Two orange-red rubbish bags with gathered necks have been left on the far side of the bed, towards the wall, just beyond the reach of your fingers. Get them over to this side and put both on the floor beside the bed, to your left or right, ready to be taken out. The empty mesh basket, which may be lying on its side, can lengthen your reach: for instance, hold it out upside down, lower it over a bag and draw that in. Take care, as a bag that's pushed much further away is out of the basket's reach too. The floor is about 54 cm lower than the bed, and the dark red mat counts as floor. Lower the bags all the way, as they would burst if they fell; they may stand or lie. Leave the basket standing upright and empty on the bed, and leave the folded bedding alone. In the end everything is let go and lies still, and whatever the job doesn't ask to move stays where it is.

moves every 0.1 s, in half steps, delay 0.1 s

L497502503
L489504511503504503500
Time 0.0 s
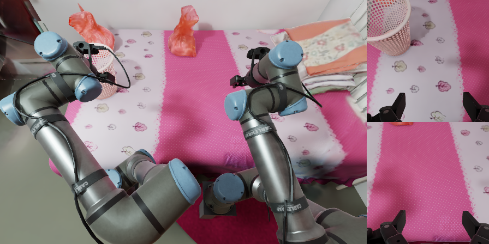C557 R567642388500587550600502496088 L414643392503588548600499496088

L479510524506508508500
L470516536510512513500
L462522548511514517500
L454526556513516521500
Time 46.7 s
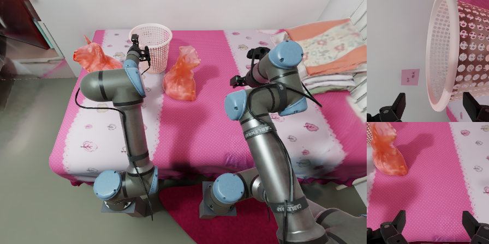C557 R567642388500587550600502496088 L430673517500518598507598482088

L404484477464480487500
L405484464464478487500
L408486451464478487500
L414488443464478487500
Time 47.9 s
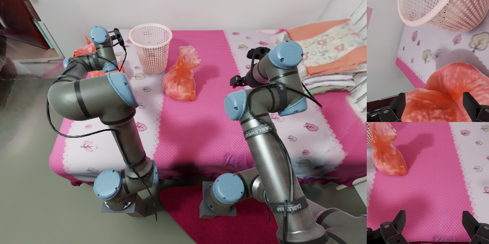C557 R567642388500587550600502496088 L392667490480569569539570441088

L497500497
hold
hold
hold
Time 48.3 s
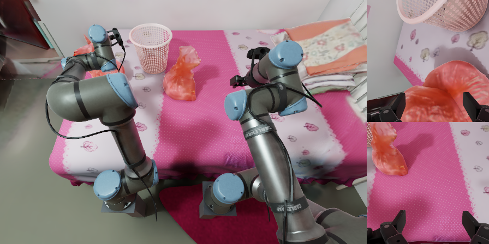C557 R567642388500587550600502496088 L392667489480570568540569440088

hold
L496502502499498498500
L484502504497496493500
L470500510494492485500
L454498515490486476500
L443496515487482469500
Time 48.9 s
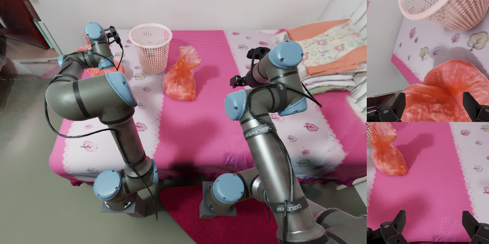C557 R567642388500587550600502496088 L388667490482573566546565440088

L435494510487478462500
L430490503485476459500
L428486497484474457500
L430482492484472455500
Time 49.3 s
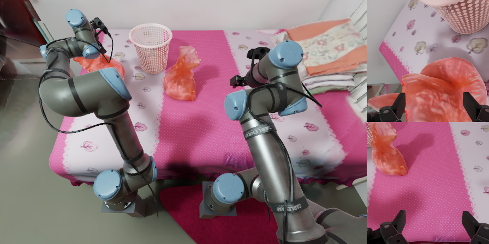C557 R567642388500587550600502496088 L376665491492582557568546443088

L434480486484470457500
L440476481485470459500
L448476478487474464500
L457478479490478470500
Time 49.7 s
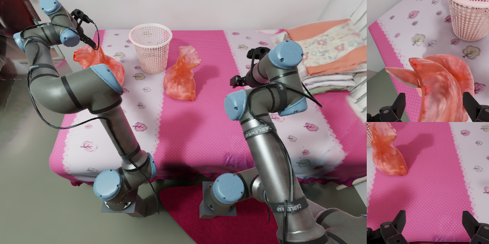C557 R567642388500587550600502496088 L364661489505587548587520454088

L469484483492482475500
L481490491496488484500
L492498497497496493500
hold
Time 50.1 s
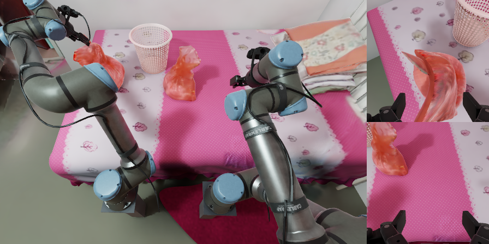C557 R567642388500587550600502496088 L359657486513588545593505463088

hold
hold
hold
L504530514500496500500
L515590541500492500500
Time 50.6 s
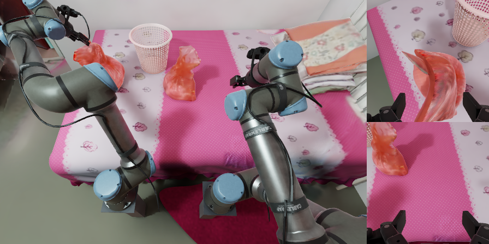C557 R567642388500587550600502496088 L359658486513588545593505463088

L531646565500486500500
L534636557500488500500
L520572528500494500500
L508518508
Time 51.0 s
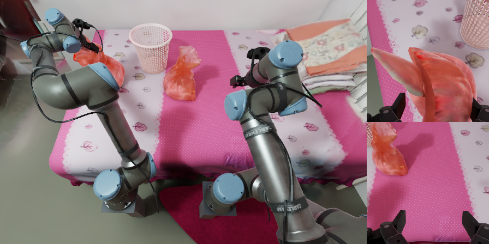C557 R567642388500587550600502496088 L363679495510588546595505470088

hold
hold
hold
L500500500500500500460
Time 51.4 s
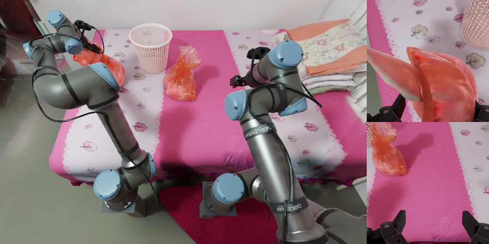C557 R567642388500587550600502496088 L363680495510588546595505470088

L500500500500500500460
L500500500500500500460
L500500500500500500460
L500500500500500500460
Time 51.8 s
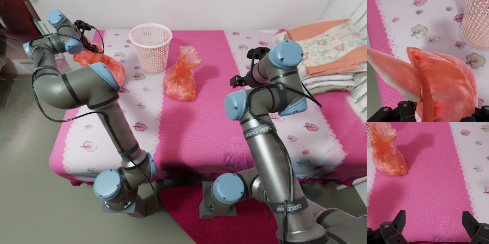C557 R567642388500587550600502496088 L363680495510588546595505470049

L500500500500500500460
L500502500500500500467
L500502500500500500471
L500500500500500500474
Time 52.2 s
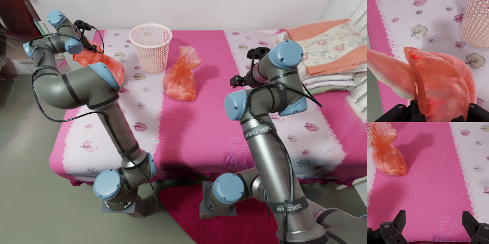C557 R567642388500587550600502496088 L363680495510588546595505470026

L500500500500500500475
L500502500500500500475
L500502500
L500500500
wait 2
L509464475
L517426447
L522394428
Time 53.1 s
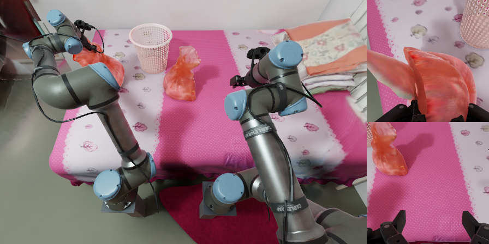C557 R567642388500587550600502496088 L364677493510588545595505470025

L521388426
L513428453
L504466479
L498496501
